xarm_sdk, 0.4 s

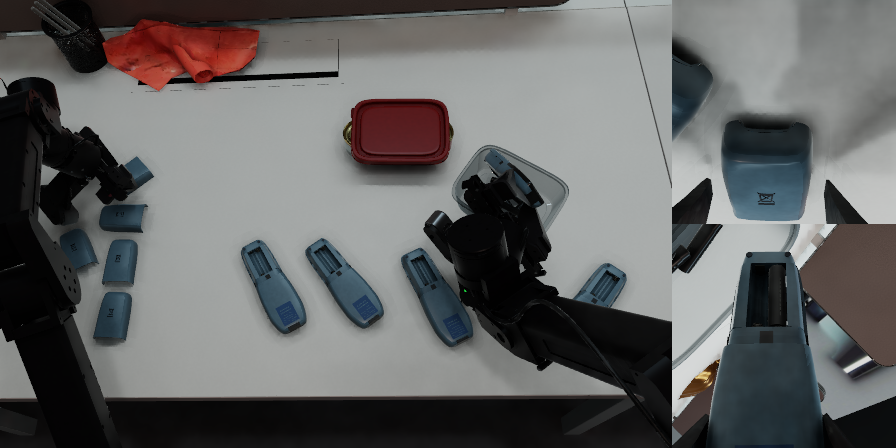R 436 -161 118, 90 -32 -29, 42 57 71, 52. L 514 441 21, 24 -24 -94, 71 71 0, 55. Camera 13 8 882, 43 9 -90, 5 -100 -8
right.set_servo_cartesian([435.9, -161.2, 117.8, 112.0, 40.4, 85.2])
right.set_gripper_position(505)
left.set_servo_cartesian([514.4, 440.5, 21.4, -180.0, 20.0, 135.0])
left.set_gripper_position(529)

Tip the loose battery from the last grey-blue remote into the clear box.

right.set_servo_cartesian([426.5, -165.0, 119.2, 128.2, 9.6, 66.0])
right.set_gripper_position(112)
left.set_servo_cartesian([514.3, 440.2, 21.4, -180.0, 20.0, 134.9])
left.set_gripper_position(533)
